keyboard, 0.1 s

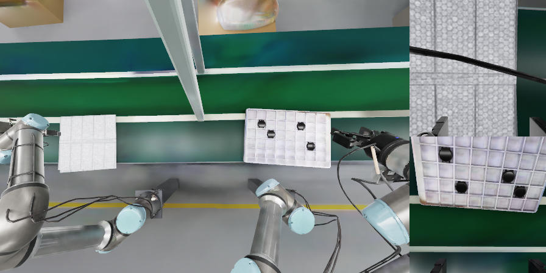R 443 558 73, -1 87 49, -100 -1 -2, 88. L -902 869 98, -5 100 3, -100 -5 -4, 87. Camera 985, -5 99 9, 100 5 0

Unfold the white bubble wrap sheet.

L> a11 f13 s11
